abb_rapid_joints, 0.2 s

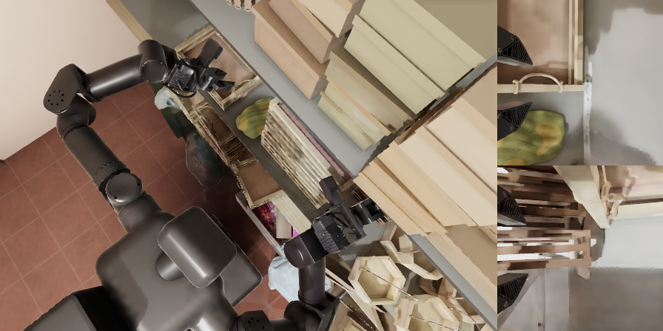R joints -35 -27 32 -127 96 46 65, 590 -226 757, 98 -19 0, 0 0 100, 59. L joints 101 86 114 -112 116 52 31, 486 442 559, 64 0 -77, 0 -100 0, 46. Camera 156 -89 1531, 18 22 -96, 78 -63 0
T_ROB_R: MoveAbsJ [-34.9,-27.2,32.4,-127.0,96.0,45.9,65.4], vmax, fine, tool0;
T_ROB_R: g_MoveTo 59.0;
T_ROB_L: MoveAbsJ [101.2,86.0,114.0,-111.8,116.4,51.7,31.0], vmax, fine, tool0;
T_ROB_L: g_MoveTo 46.2;

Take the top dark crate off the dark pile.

T_ROB_R: MoveAbsJ [-35.4,-27.1,32.1,-126.3,95.4,45.7,64.9], vmax, fine, tool0;
T_ROB_R: g_MoveTo 59.2;
